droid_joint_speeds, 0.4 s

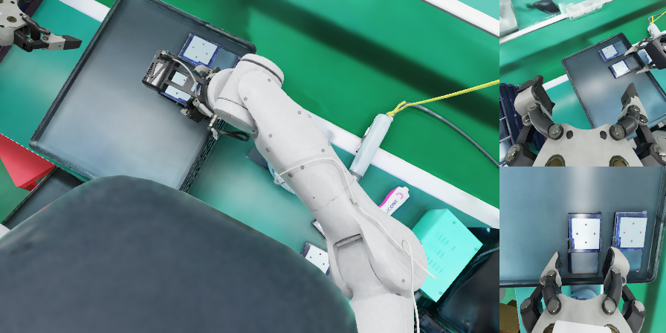R joints -22 -95 17 -71 -37 -23 64, 380 222 161, 3 55 -83, 100 4 6, 78. L joints 101 -53 -144 -119 11 -33 -80, 356 444 320, 74 -33 -59, -40 -92 1, 121. Camera 192 -13 933, 15 8 -99, 49 -87 0

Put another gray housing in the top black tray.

[-0.09, 0.56, 0.05, -0.87, 0.19, 0.21, 0.39, 0.36, 0.00, 0.00, 0.00, 0.00, 0.00, 0.00, 0.00, 0.00]
